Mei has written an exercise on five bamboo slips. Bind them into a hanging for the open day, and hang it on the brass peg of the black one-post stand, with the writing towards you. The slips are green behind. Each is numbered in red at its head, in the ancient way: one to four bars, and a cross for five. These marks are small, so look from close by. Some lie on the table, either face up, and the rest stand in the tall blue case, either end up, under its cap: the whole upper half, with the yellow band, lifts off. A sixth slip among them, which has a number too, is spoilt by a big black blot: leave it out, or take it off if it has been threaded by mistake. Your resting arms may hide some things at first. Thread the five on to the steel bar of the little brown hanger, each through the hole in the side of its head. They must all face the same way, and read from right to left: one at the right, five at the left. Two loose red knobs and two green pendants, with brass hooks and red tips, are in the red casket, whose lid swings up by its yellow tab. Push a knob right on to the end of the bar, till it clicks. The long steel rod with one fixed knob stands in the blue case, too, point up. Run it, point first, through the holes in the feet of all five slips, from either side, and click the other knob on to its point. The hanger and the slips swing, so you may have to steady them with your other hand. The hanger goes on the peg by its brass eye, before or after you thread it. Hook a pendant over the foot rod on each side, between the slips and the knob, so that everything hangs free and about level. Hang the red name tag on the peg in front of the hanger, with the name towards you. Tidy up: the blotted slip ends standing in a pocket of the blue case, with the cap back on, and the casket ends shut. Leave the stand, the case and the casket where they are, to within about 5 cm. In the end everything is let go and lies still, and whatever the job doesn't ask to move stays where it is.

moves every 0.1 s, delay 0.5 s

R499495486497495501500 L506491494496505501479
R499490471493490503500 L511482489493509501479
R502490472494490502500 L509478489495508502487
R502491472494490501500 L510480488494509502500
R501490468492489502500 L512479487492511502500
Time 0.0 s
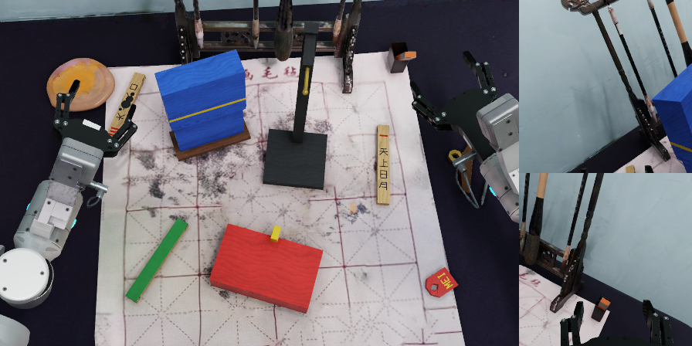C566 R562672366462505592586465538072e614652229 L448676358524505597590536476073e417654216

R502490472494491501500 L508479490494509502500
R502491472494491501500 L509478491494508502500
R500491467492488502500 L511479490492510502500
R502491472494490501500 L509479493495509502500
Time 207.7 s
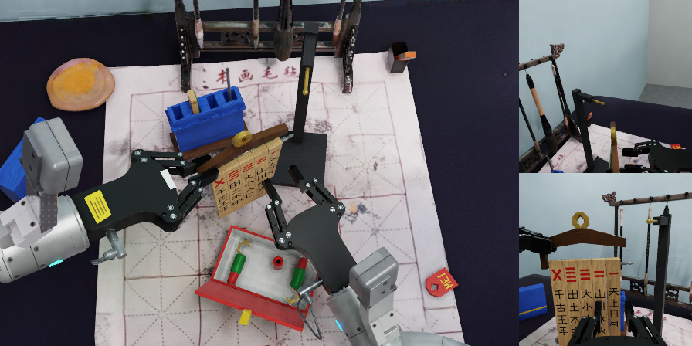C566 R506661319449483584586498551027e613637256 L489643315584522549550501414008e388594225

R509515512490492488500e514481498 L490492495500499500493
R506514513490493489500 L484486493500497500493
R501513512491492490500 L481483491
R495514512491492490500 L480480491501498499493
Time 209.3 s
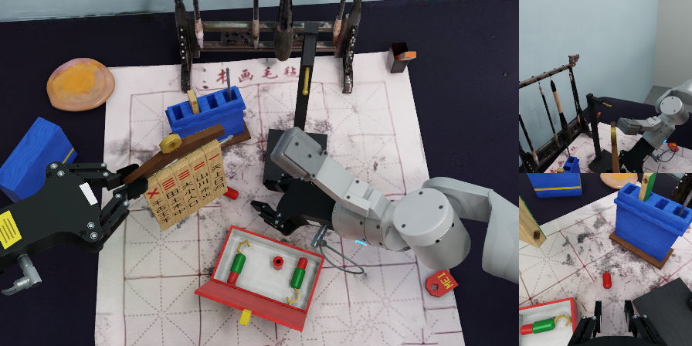C566 R500692327432562540549497587027e612618269 L473629307581522554555501417008e385598199

R494504502497498497500 L498497499
R496501503 L497497499
R499499503 L497497499
L497497499
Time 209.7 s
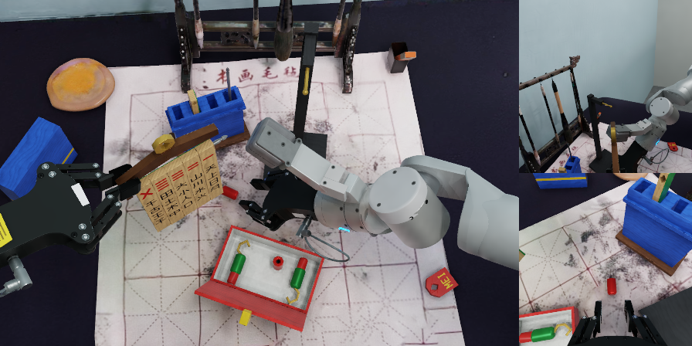C566 R496694328434567534545499589027e606617273 L472628306581522555556501417008e385598197

L499498500
hold
hold
hold
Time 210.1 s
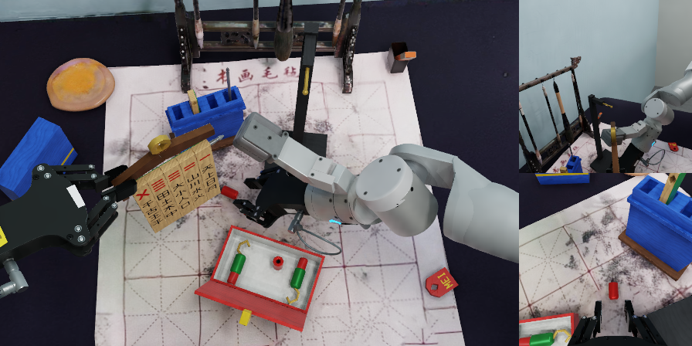C566 R494696329436570531544500590027e603617275 L471628305581522555556501417008e385599196

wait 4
R495505502
R491509505
R489511503
R491510501
R493507501
R494506501
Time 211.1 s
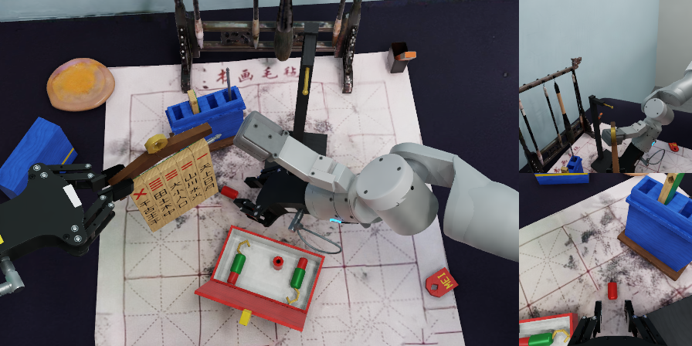C566 R494696329436570531544500590027e602617275 L471627305581522555556502417008e385599195

R494506501
R494507500
R494507500
R496505500
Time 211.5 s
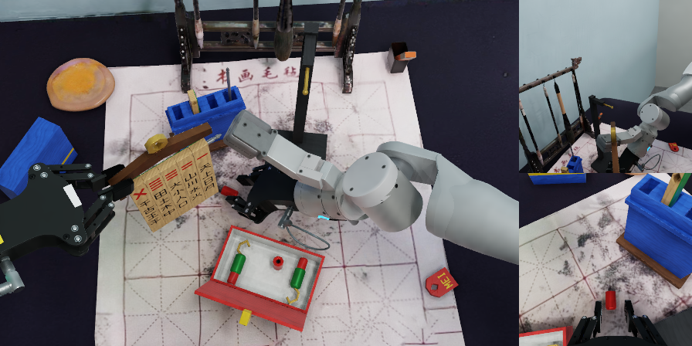C566 R491699331436570532544500590027e598619276 L471627305581522555556502417008e385599195

R497503499
R499502498
R499501498500499500473
R499501498500499500473
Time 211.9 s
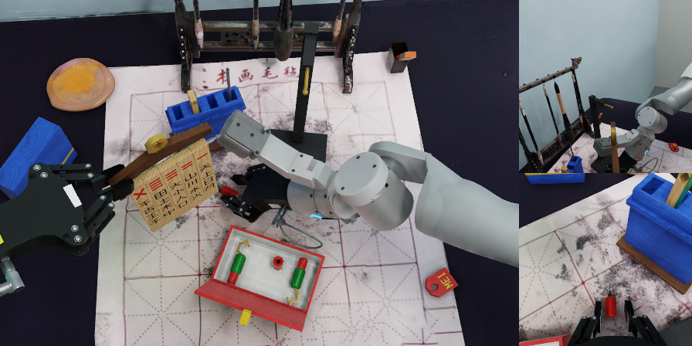C566 R489701332436570532544500590027e596620276 L471627305581522555556502417008e385599195

R499501499500500500486
R500501499500500500487
R500501499501500500487
R499501499500500500487
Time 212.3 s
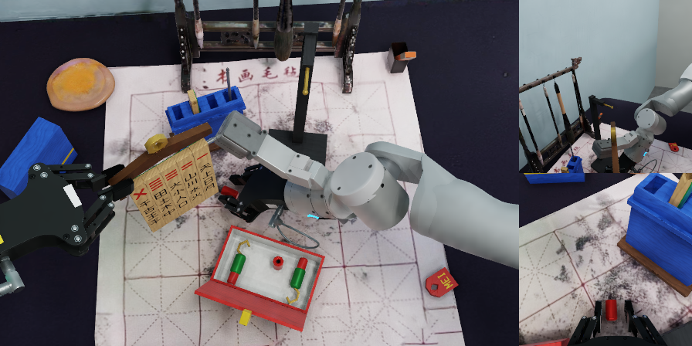C566 R488702333436570531544500590021e595620277 L471627305581522555556502417008e385599195

hold
hold
hold
hold
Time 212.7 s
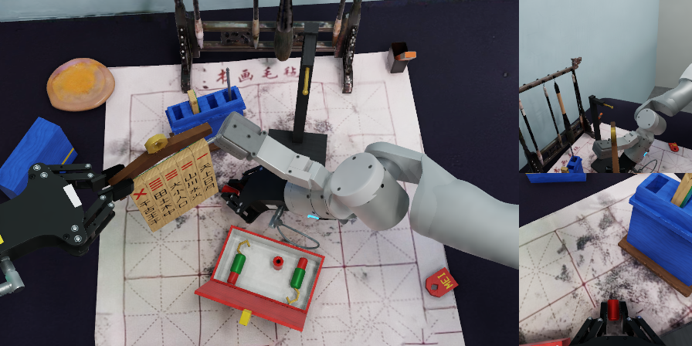C566 R488702332436570531544500590013e595620277 L471627305581522555556502417008e385599195

R500486497500499501490 L497501500500501499493
R501471496 L495502501500502499493
R501475501 L495502501
R505481491502494501490 L493504501499503500493
R511483477502489502490 L489505501500506500493
R512482478502490502490 L487505504500505500493
R516480482501490501490 L488507504499506501493
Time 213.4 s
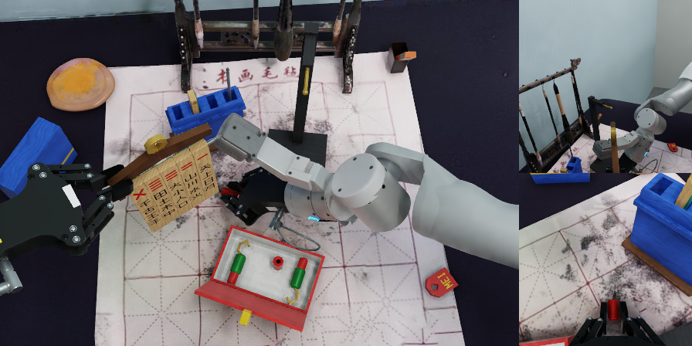C566 R488699331435570530543501590013e596619276 L470627305581521554555501417008e385599196

R516474482501489501490 L488508504500508500493
R518474487502490500490 L488508505500508500493
R518472492501489499490 L491511507499508501493
R520469497501489499490e515482494 L495512508500510500493
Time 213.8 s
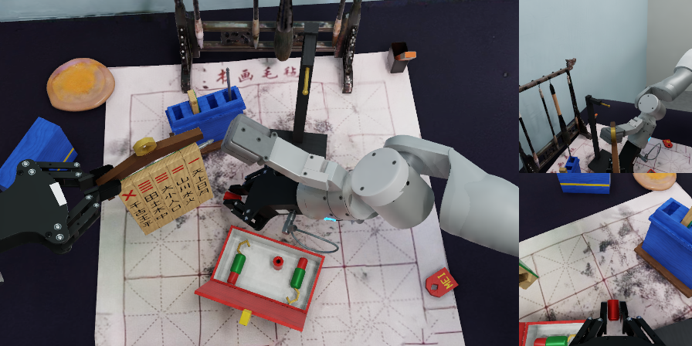C566 R490691325431568524533500594013e603614276 L467628305585521549550501413008e385598198

R519469502502490499490e512484495 L497513507500509500493
R518470504501492498490 L505515508499509501493
R518468508501493498490 L512515509499510501493
R518468509502493499490 L515515509499510501493
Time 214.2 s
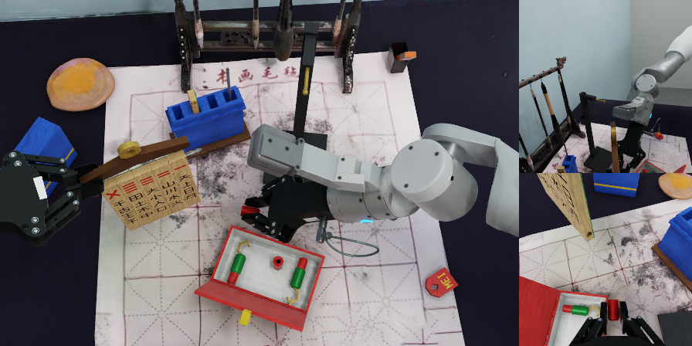C566 R496682316427568512517501599013e611607273 L463630307590521539539501408008e385596205

R519468510502495499490 L517515508499508500493
R519468511501497499490 L519515508499506500493
R518469511501498499490 L519514507499506500493
R511481508 L511508504500503500493
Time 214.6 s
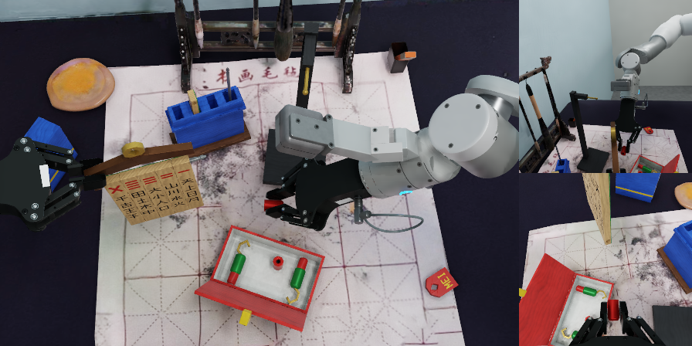C566 R504671315428569501502501600013e615600272 L464634310594521525526502403008e386594218

R503486506 L512508505500502500493
R499486504500499499490 L514509507500502500493
R498484505 L516509506500503500493
R498489504 L509506504
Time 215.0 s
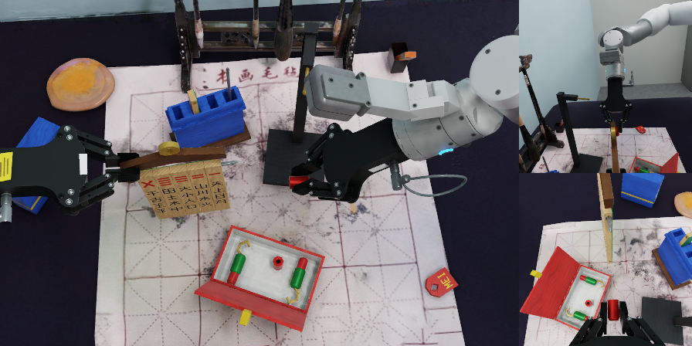C566 R511658318429570495494501600013e618594271 L471639313597521515515501401008e390593231

R499495502 L507505503
R499498501 L507505503500501500493
L508505503
L506505503e503506504
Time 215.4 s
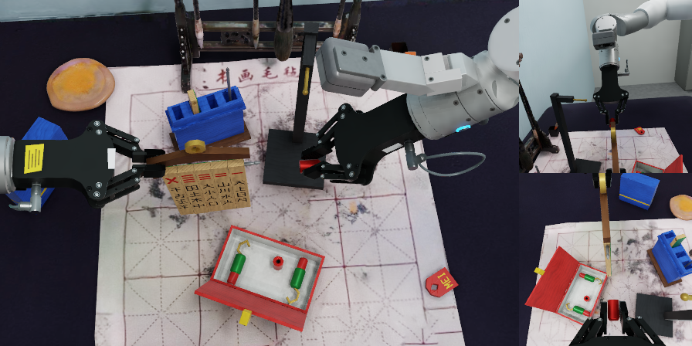C566 R513652320430571495493501600013e618591270 L477642316597521511511501401008e393594238

L505504502e502506503
L503503501
L503503501
L505504502499501501493
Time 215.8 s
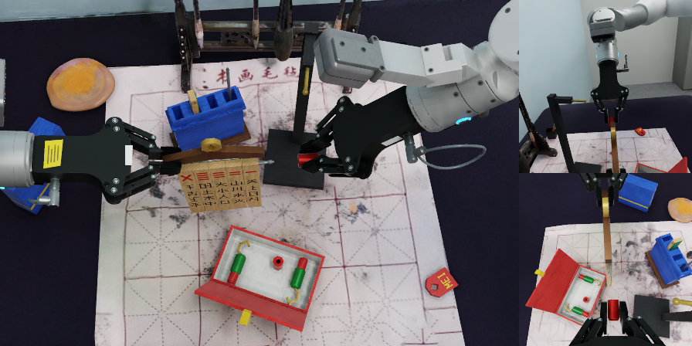C566 R512651320430571495493500600013e617590271 L481644317597521509509501400008e395594242

L504504502
L501502501
hold
hold
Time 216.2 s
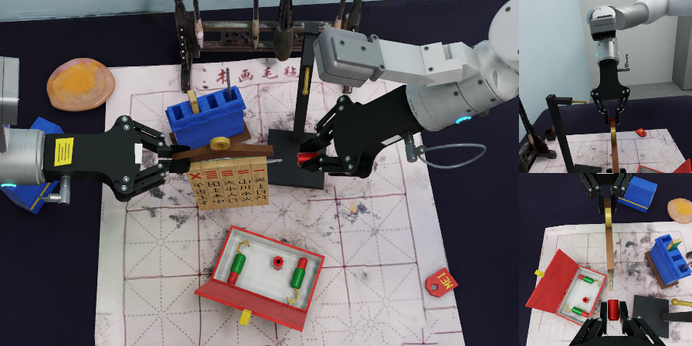C566 R512651321430571495493500600013e617590271 L483645318597521509509502400008e396596243

hold
hold
hold
hold
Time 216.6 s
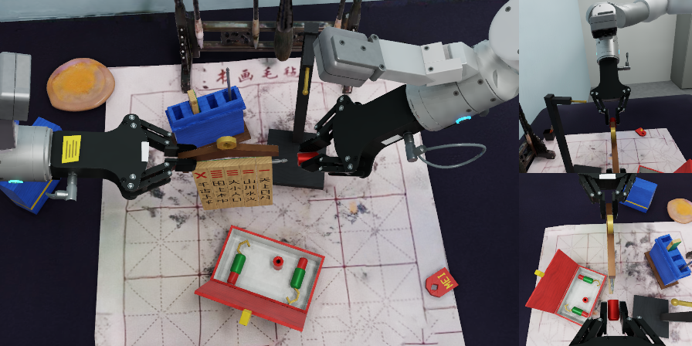C566 R512651321430571495493500600013e617590271 L484645319597522508508501400008e397596245

hold
R498500500500499499490
R495501500500499498490
R493501499
R493501499
R492501499
R492501499
R492501499
R492501499
R493501499
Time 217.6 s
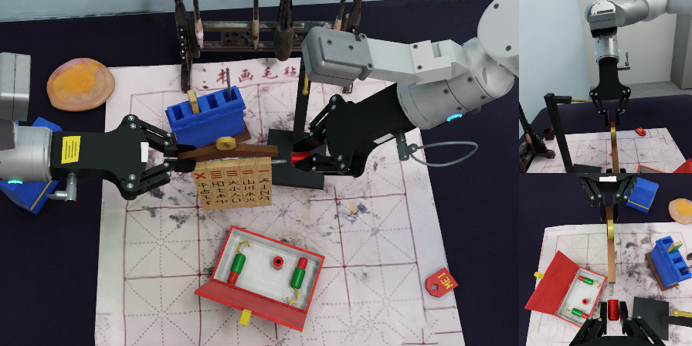C566 R510651321431572495492500600013e615589272 L484646319597522508508501400008e397596245

R494501499
R493501499
R494501499
R496501499
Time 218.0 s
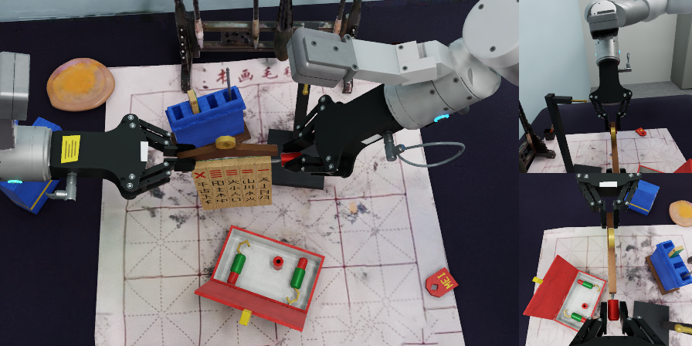C566 R507651320431573495492500600013e614589273 L484645319597521508508501400008e397596245

R498500499
hold
hold
hold
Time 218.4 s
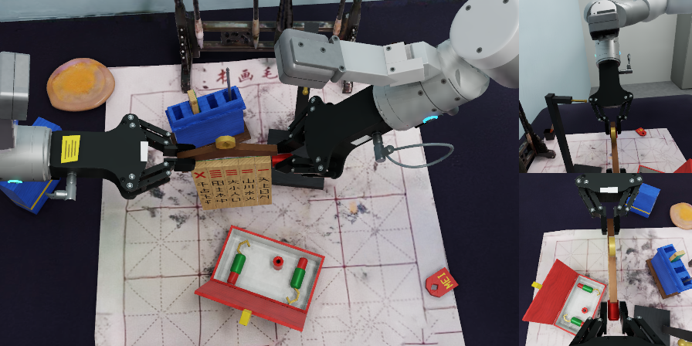C566 R505651320431573495492500600013e612590274 L484646319597522508508501400008e397596245

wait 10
R499500500500500500514
R499500500500500500511
R499500500500500500508
hold
R501502500
R501502500
hold
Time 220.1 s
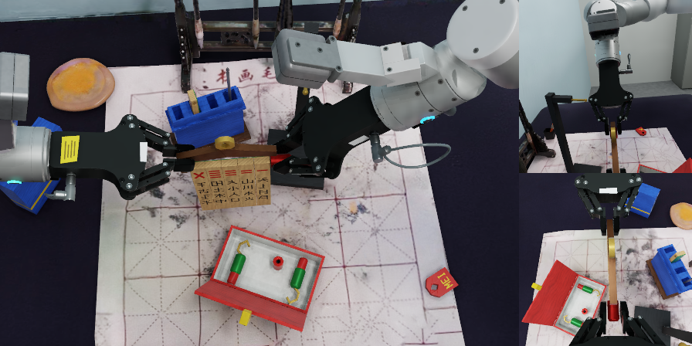C566 R504651320431572495493500600019e612590274 L484646319597522508508501400008e397596245

R501501500
R514494500
R527486501
R525486504
R517506510507500502500
R514524515512499504500
R511522508506500502500
R506523507506500502500
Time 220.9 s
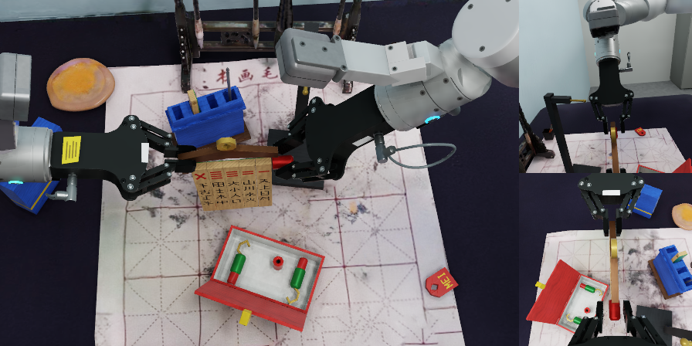C566 R507649319431572494492501600023e613590274 L484646319597522508508501400008e397596245

R502527512512499504500
R505530508508500503500
R505530508508500503500 L503500501
R504532513511500504500 L505499502
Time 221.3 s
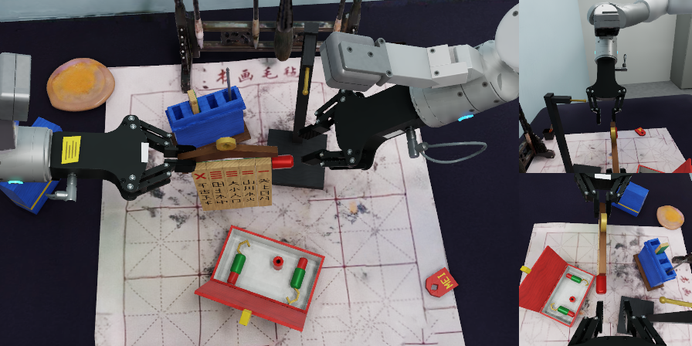C566 R513652324429570501492490599023e619591270 L484646319597522508508501400008e397596245

R505530509508500503500 L506499501
R505531509508499503476e499522498 L510499502500501500493
R504533513511499503476e497525498 L515499504
R503530509508500503488 L514499503500502501493
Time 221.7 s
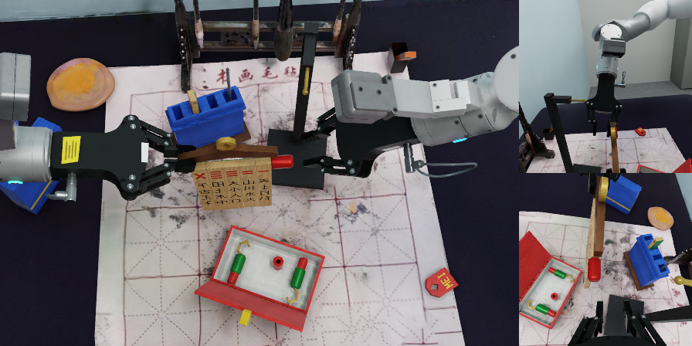C566 R513661329424565510492475597023e620596269 L484646319597522508508501400008e397596245

R502529508508500503500 L516499504
R503532512511499504500 L519498506499502501493
R503531509508499503500 L518497505
R503530508508500502500 L517497506
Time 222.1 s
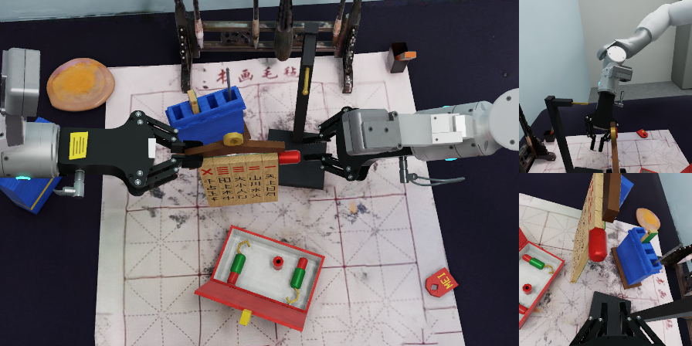C566 R514672334420558519493460591006e620604268 L487645320597521508508501400008e398596246

R502527509509500503500 L517498507500501501493
R503528507507499502500 L517498505
R502521505505499501500 L512498503
R500511502 L511498505500501501493
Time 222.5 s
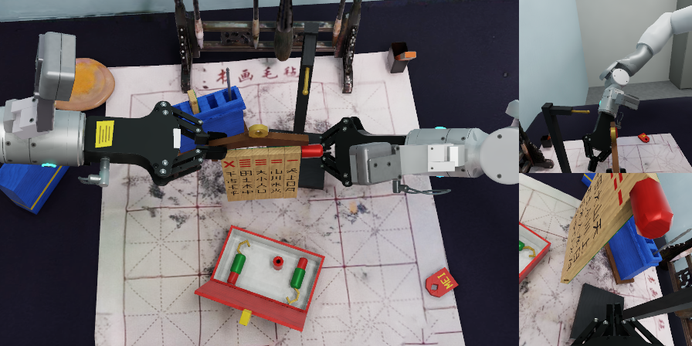C566 R515683339417549526495446584000e617612268 L493645322597522506506500400008e401596251

R500504499 L511498507
L511498506
L509499505
L506500505
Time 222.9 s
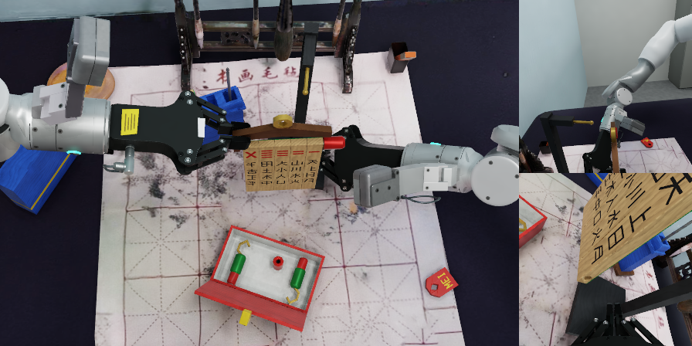C566 R516692343415542531497436577000e612619269 L499644325597523505505500400008e404596254

L504500506
L503500506499501500493
L503501503
L502501503
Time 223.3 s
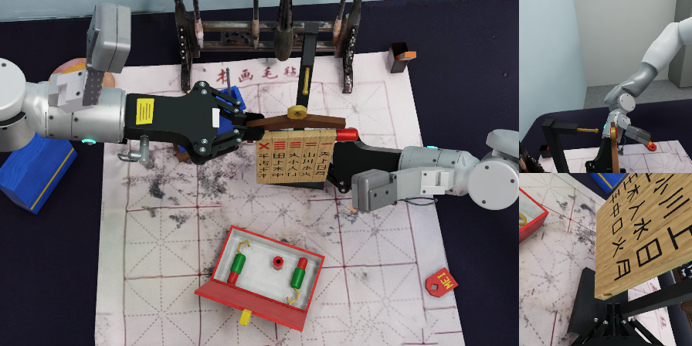C566 R515694343414541531497436576000e611620269 L503643327597524505504501400008e407595257

L502501503
L502500502
hold
hold
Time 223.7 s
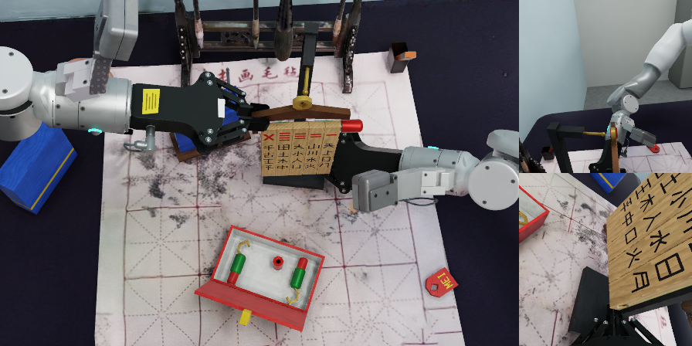C566 R516694343414541531497436576000e611620269 L504643330597524504504500400008e409596259

hold
hold
hold
hold
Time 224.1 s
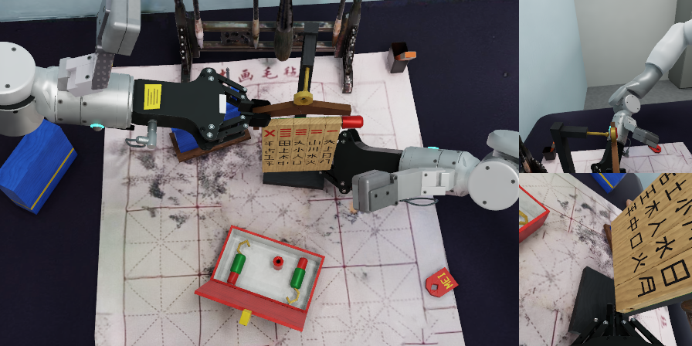C566 R516694343414541531497436576000e611620269 L504643331597524504504500400008e410596260

R495503503
R491504505
R488504504
R490503502
R493504502
R495505502
R495505502
R496505501
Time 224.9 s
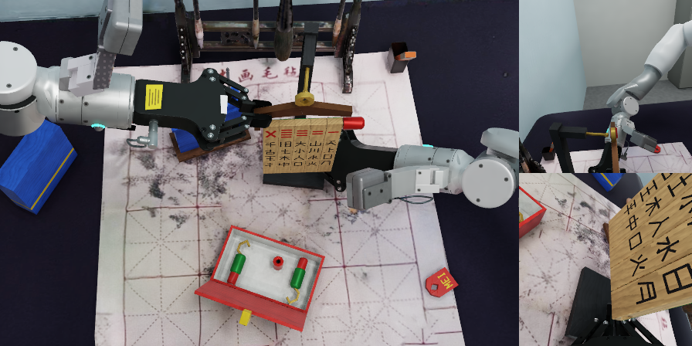C566 R514695345415542531497435576000e609621270 L504643331597524504504500400008e410596260

R498506500
R499504499
R499503499
R500503499
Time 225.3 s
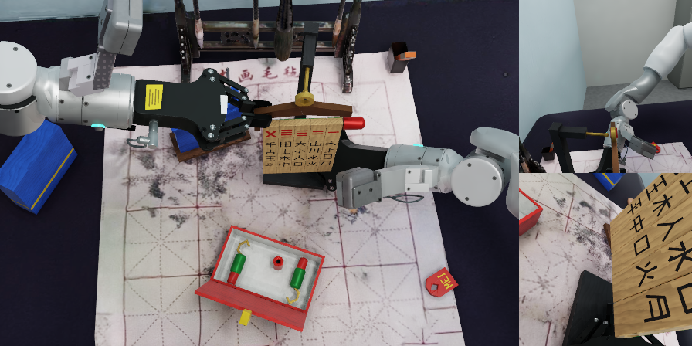C566 R512697346415542531496435576000e606622271 L504643331597524504504500400008e410596260

R500504498
R500504498
R500503498
R500503498
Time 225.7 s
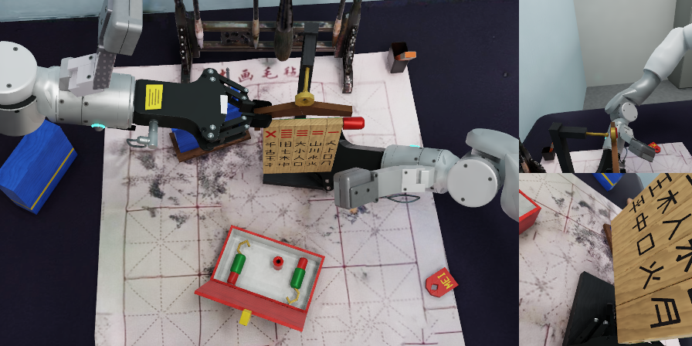C566 R511698346414541531497435576000e604623271 L504643331597524504504500400008e410596260

R500504498
R500504498
R500503498
R500503498
R500504499
R500504498
R500503498
R500503498
R500504498 L500500502
R500504498 L501500505
R500503498 L501500507
R500503498 L501501507
R501504498 L501501507
R500504498 L501500507
R500503498 L500500504
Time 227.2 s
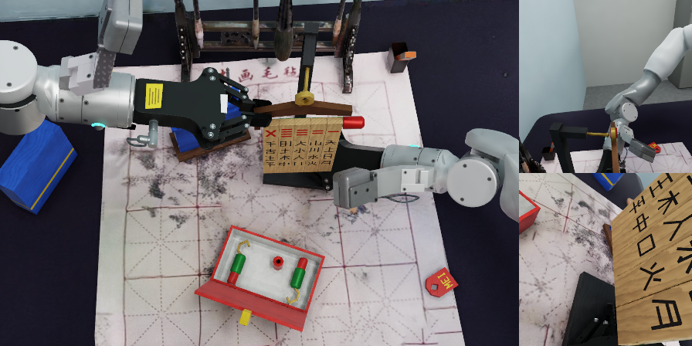C566 R511698346414541532497435576000e604624271 L504643331597524504504500400008e411596260

R500503498
R501504498
R500504498
R500503498
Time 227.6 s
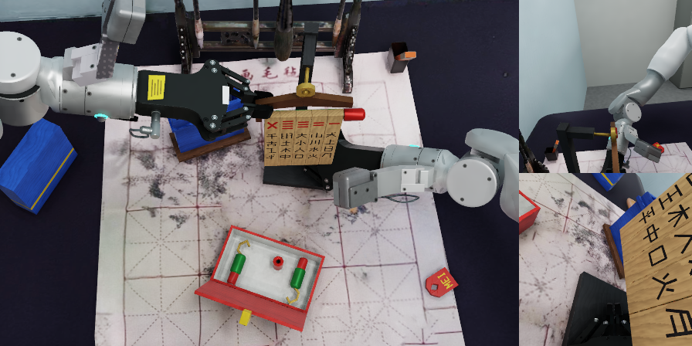C566 R511698346414541532497435576000e604624271 L505643334597524503504500400008e413597262

R500503498
R500504498
R500504498
R500503498
R500503498
R501504498
R500504498
R500503498
R500503498 L501500503
R501504498 L501500506
R500504498 L502500508
R500503498 L502500505
R500503498 L502501504
R500504498 L501502505
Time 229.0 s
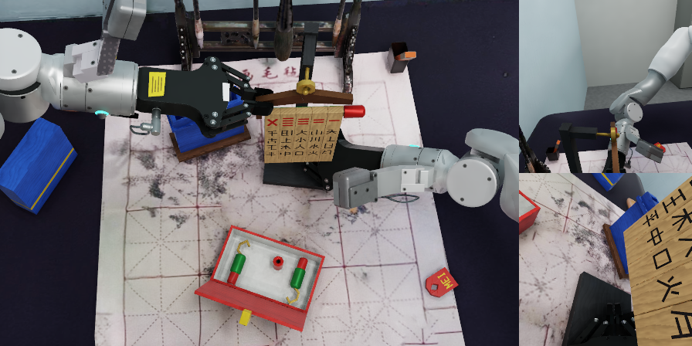C566 R511698346414541532497435576000e604624271 L505643335597524504504500400008e413597263

R500504498 L501502504
R500503498 L501501502
R500503498
R501504498
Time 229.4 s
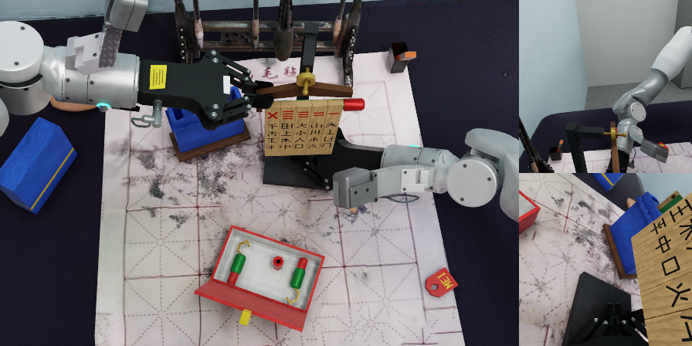C566 R511698346414541532497435576000e604624271 L505643337597524504504500400008e415598264

R500504498
R500503498
R501503498
R501504498
